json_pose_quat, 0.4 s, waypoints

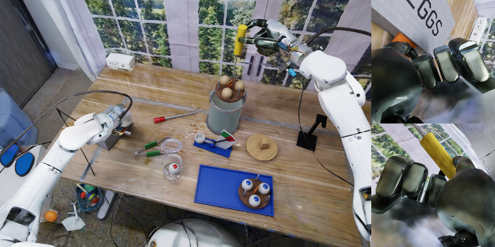R 734 -27 453, 8 94 -33, -99 10 4, 21, tips -30 -150 240, -31 -186 242, -13 -141 144, 13 -141 142, 25 -150 134. L 567 397 65, 15 48 -86, 96 -28 1, 0, tips -29 162 229, -31 171 229, -10 148 141, 10 148 135, 28 157 124. Camera 38 19 895, 59 11 -80, 19 -98 0
{"right": {"position": [0.734, -0.027, 0.453], "rotation": [0.418, -0.540, 0.611, 0.399], "gripper": 0.021, "thumb": [-0.030, -0.150, 0.240], "index": [-0.031, -0.186, 0.242], "middle": [-0.013, -0.141, 0.144], "ring": [0.013, -0.141, 0.142], "little": [0.025, -0.150, 0.134]}, "left": {"position": [0.567, 0.397, 0.065], "rotation": [0.154, -0.771, -0.580, -0.211], "gripper": 0.000, "thumb": [-0.029, 0.162, 0.229], "index": [-0.031, 0.171, 0.229], "middle": [-0.010, 0.148, 0.141], "ring": [0.010, 0.148, 0.135], "little": [0.028, 0.157, 0.124]}}

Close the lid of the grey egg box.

{"right": {"position": [0.733, -0.023, 0.433], "rotation": [0.419, -0.540, 0.610, 0.400], "gripper": 0.000, "thumb": [-0.030, -0.149, 0.240], "index": [-0.031, -0.185, 0.242]}, "left": {"position": [0.563, 0.396, 0.061], "rotation": [0.156, -0.773, -0.579, -0.208], "thumb": [-0.029, 0.161, 0.230], "index": [-0.031, 0.170, 0.229]}}
